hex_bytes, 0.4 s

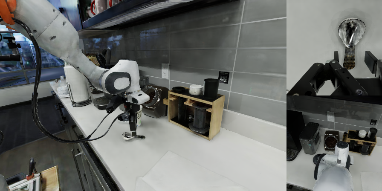R -66 396 597, 0 100 0, -1 0 100, 50. Camera 445, -2 34 94, 100 6 0

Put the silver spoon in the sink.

8088018D58008008006EC
